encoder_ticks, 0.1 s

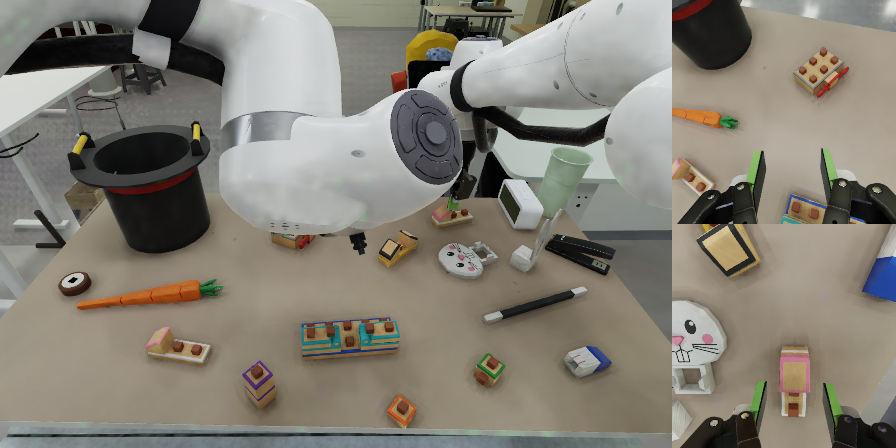R joints 37 27 -28 -96 13 120 -99, 649 -260 72, 1 -2 -100, 96 30 0, 50. L joints -34 -8 -25 -127 46 114 -100, 386 49 203, 62 32 -72, 41 -91 -5, 50. Camera -64 7 562, 78 -1 -62, -1 -100 1
2469,2361,1734,951,2197,3417,920,50,1656,1954,1767,598,2566,3343,906,50

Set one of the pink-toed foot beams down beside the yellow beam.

2463,2339,1728,957,2186,3390,913,50,1657,1912,1778,560,2518,3344,885,49
